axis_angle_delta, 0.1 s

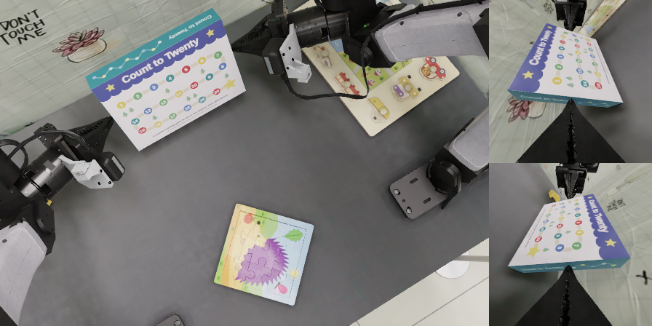R 352 -93 128, 36 89 -28, 60 1 80, 0. L 347 151 122, 36 -88 -30, -64 1 -77, 0. Camera 66 62 801, 17 -10 -98, -50 -86 0

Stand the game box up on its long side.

right position: 0.7 3.1 2.8; rotation: 0.12 -0.97 0.22 18.1
left position: 1.0 -0.6 3.1; rotation: -0.12 -0.96 -0.27 18.1; gripper: 0.0
